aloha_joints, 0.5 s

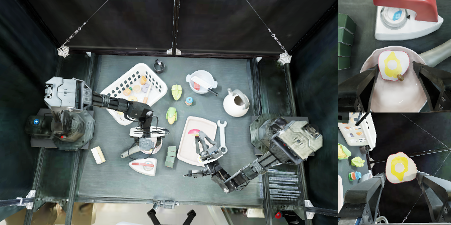R joints 42 21 32 -85 101 62, -47 -103 194, 84 54 10, -1 -17 98, 51. L joints 7 19 25 141 -57 -61, -70 103 21, -53 -1 -85, -3 100 1, 58. Camera -233 18 1056, 30 0 -95, 3 -100 1
[0.116, 0.331, 0.438, 2.462, -0.996, -1.065, 0.98, 0.730, 0.368, 0.555, -1.490, 1.760, 1.081, 0.87]

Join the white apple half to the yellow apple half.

[0.116, 0.331, 0.424, 2.460, -0.997, -1.068, 0.51, 0.652, 0.420, 0.430, -1.593, 1.704, 1.017, 0.50]
